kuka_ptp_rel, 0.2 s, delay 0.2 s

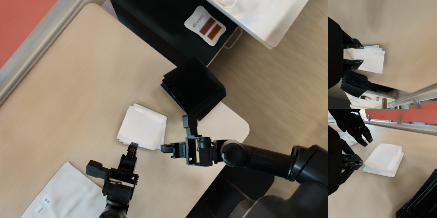R joints 31 -12 22 -112 -85 15 -38, 275 -33 67, 49 42 -76, -58 -50 -65, 0. L joints 3 12 -11 -92 98 55 51, 366 43 80, 23 -53 -82, 32 -75 58, 36. Camera 341 -105 1137, 3 -5 -100, -78 -62 1

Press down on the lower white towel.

R: PTP_REL {A1 -1.27, A2 0.49, A3 0.33, A4 2.22, A5 0.25, A6 -0.19, A7 0.89}
L: PTP_REL {A1 -0.01, A2 0.03, A3 -0.06, A4 -0.01, A5 0.05, A6 -0.09, A7 -0.01}
L: GRIP(35.7)
